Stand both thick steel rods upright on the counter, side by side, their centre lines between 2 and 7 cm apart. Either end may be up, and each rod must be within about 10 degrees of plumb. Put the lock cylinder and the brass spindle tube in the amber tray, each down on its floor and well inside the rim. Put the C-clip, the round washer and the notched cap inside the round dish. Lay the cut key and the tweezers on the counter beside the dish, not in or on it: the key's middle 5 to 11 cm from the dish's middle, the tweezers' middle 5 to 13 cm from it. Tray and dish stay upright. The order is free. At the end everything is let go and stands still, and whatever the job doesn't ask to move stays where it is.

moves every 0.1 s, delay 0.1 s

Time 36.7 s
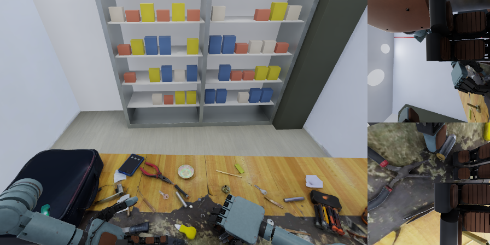C538 R534664311509600502553497415032e640605269 L475621300576439522564566461146e356594275 E500537

R500503500
R500503500
R500500500
R500500500
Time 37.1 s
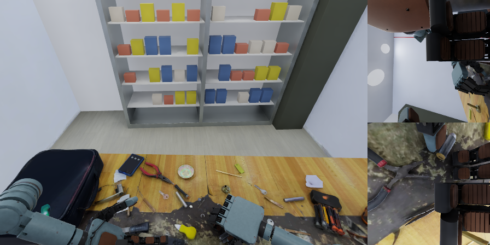C538 R534665311509600502553497415032e640606269 L475621300576439522564566461146e356594275 E500537

hold
hold
R500501500
R500502500
R500503500
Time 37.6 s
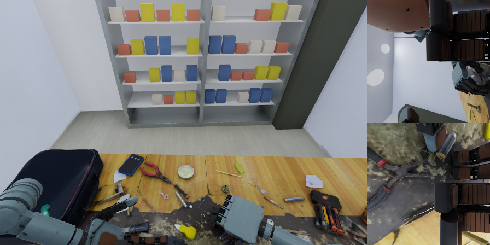C538 R534665311508600502553497415032e640606269 L475621300576439522564566461146e356594275 E500537

R500500500
R500500500
hold
hold
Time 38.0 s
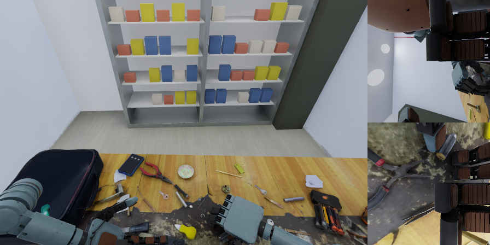C538 R534665311508600502553498415031e640606269 L475621300576439522565566461146e356594275 E500537

R500502500
R500504500
R500504500500500500478
R500503499500500500479
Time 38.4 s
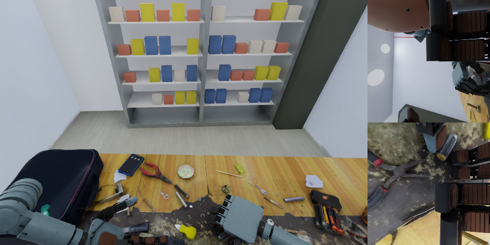C538 R533665312508600503553498415016e639607269 L475621300576439522565566461146e356594275 E500537

R501502499
hold
hold
hold
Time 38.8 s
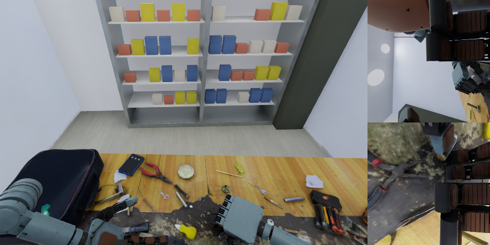C538 R533665312507600503553499415012e639606269 L475621300576439522565566461146e356594275 E500537

R500494500
R500487500
R500479500
R500472500
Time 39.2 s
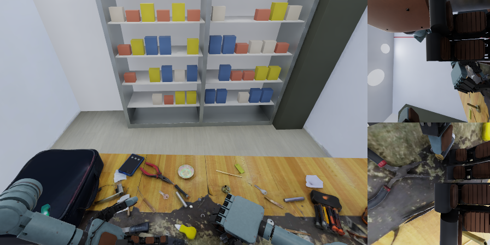C538 R534661311509600502553497415011e640604270 L475621300576439522564566461146e356594275 E500537

R500482501
R500495501
hold
hold
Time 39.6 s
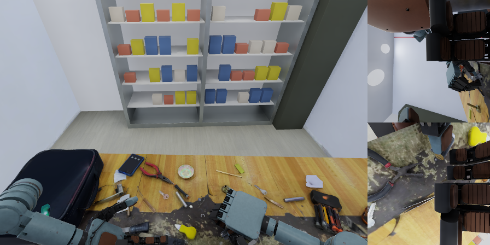C538 R534656311509600502553497415011e643601271 L475621300576439522564566461146e356594275 E500537

hold
R511496501500503500500
R522491502500506500500
R541489503499511500500
R556488505500514500500
R561494505500515499500
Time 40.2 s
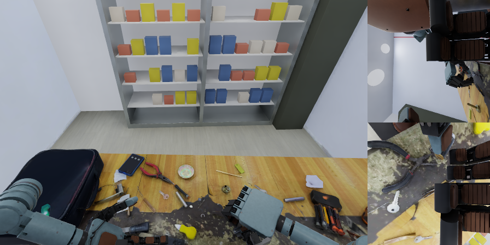C538 R550652313509600501540497408011e651596263 L475621300576439522564566461146e356594275 E500537

R561499504500515499500
R562501504500516500500
R563502504499516499500
R563502504500516499500
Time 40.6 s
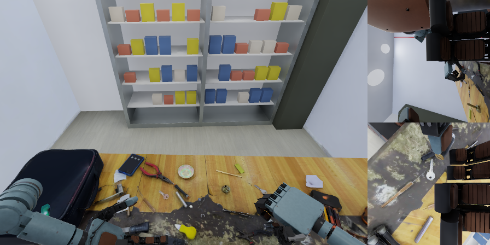C538 R577652315508600498517496402011e661587248 L475621300576439522564566461146e356594275 E500537

R563501505500516499500
R563502504499515498500
R561501505500515499500
R562501505500515499500
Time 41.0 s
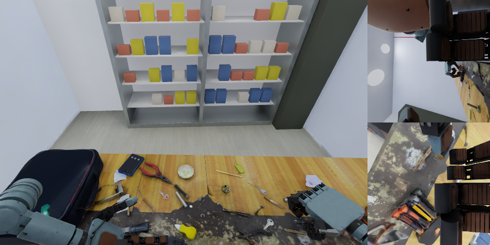C538 R603652317507600496493496400011e666577240 L475621300576439522564566461146e356594275 E500537

R563501505500516499500
R563501505500516499500
R563501504500516499500
R561500505500515499500
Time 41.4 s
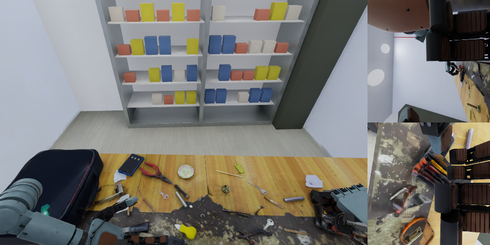C538 R630652320506600494469496405011e668570236 L475621300576439522564566461146e356594275 E500537

R560500505500515499500
R561500505500515499500
R562500506500515499500
R561505506500516499500
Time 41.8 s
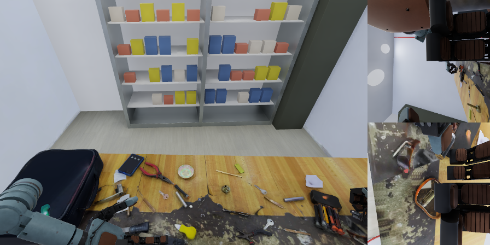C538 R657652322505600492447496415011e668567235 L475621300576439522564566461146e356594275 E500537

R559509505500515500500
R545513505500511500500
R533515504500508499500
R521513502500506500500
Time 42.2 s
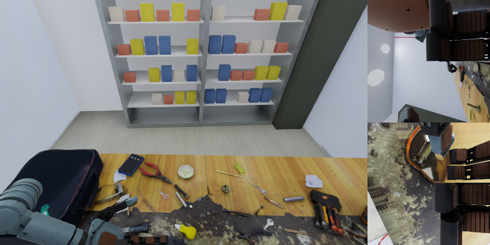C538 R678657324504600491433496426011e668570236 L475621300576439522564566461146e356594275 E500537

R513509501500504500500
R506504501
hold
hold
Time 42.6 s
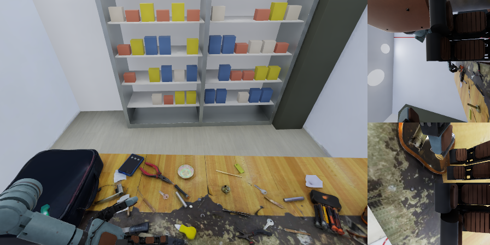C538 R681660324504600491430496429011e667573238 L475621300576439522564566461146e356594275 E500537

hold
R499505499
R499508499
R499510499
R500512499
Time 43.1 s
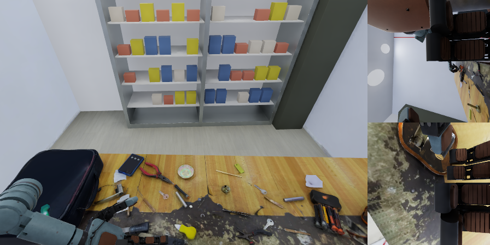C538 R681662324503600491430496429011e667574239 L475621300576439522564566461146e356594275 E500537

R500510499
R499505500
R499502500
hold
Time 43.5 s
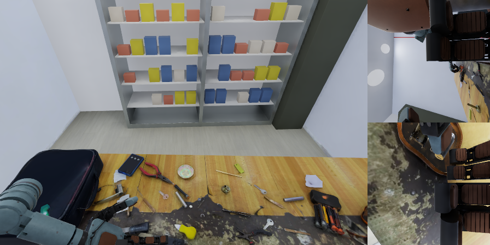C538 R681664324503600493430497429011e667576240 L475621300576439522564566461146e356594275 E500537

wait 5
R500501499500499500517
R500501499500499500518
R500500499500500500507
hold
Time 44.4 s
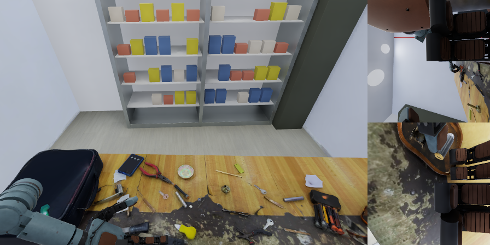C538 R681664325503600493430497428022e667576240 L475621300576439522565566461146e356594275 E500537

R500500500
R500499500
R500488500
R500478499
R490479500501499499507
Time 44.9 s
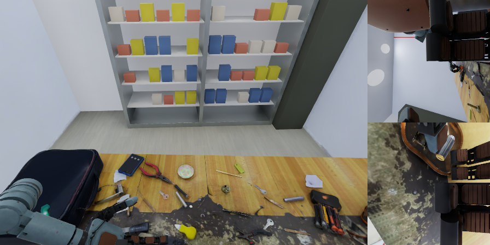C538 R680660324503600492431496428025e667574238 L475621300576439522564566461146e356594275 E500537

R480483501502497499506
R463484502503495500500
R449483503504493499500
R442491502504492499500
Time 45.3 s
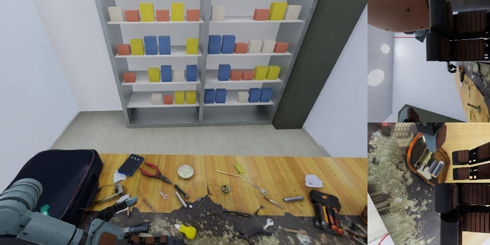C538 R666653324506600496436501423030e668572237 L475621300576439522564566461146e356594275 E500537

R437498502505491500500
R437500503505491499500
R437501502504491499500
R439500502504492500500
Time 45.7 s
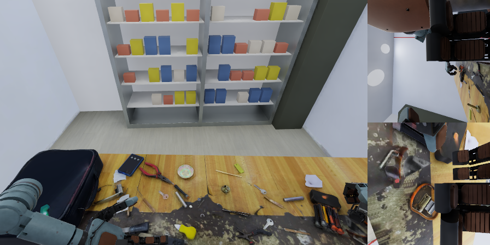C538 R639652326510599505447509416030e665580240 L475621300576439522564566461146e356594275 E500537

R438501502505492500500
R437501502505491500500
R435501502505491499500
R437500503505491500500
